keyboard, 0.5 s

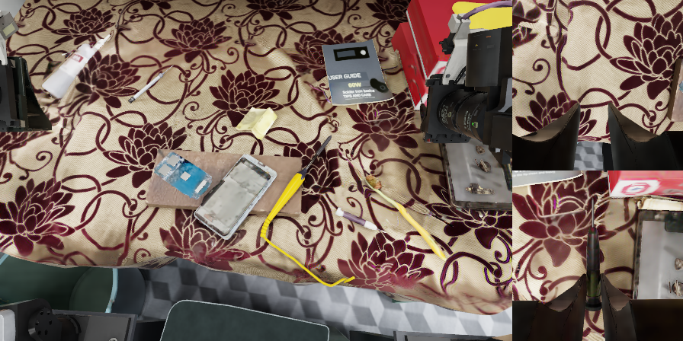R 289 455 301, 11 72 68, 99 -9 -5, 13. L -365 397 280, 3 83 55, 100 0 -4, 27. Camera 558, -3 90 43, 100 3 0

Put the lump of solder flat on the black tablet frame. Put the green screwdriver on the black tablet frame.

R> d64 f19 s11 e3 l1 x13 L> x1
